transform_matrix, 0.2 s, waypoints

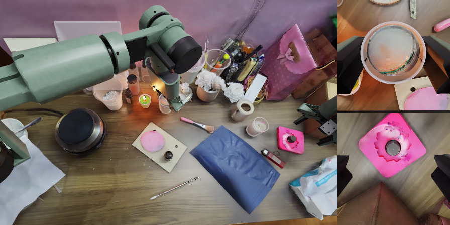R 435 -469 96, 0 0 -100, 82 58 0, 73. L 566 -37 72, 9 -11 -99, -76 -65 0, 49. Camera 268 0 626, 42 -7 -91, -5 -100 5
right matrix: -0.577 0.816 -0.004 0.435 0.816 0.578 0.000 -0.469 0.003 -0.004 -1.000 0.096; gripper: 0.073
left matrix: 0.640 -0.764 0.086 0.566 -0.757 -0.645 -0.106 -0.037 0.136 0.002 -0.991 0.072; gripper: 0.049

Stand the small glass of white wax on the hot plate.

right matrix: -0.570 0.822 -0.009 0.435 0.822 0.570 -0.002 -0.469 0.004 -0.008 -1.000 0.096; gripper: 0.075
left matrix: 0.642 -0.761 0.088 0.555 -0.754 -0.648 -0.104 -0.031 0.137 0.001 -0.991 0.093; gripper: 0.043
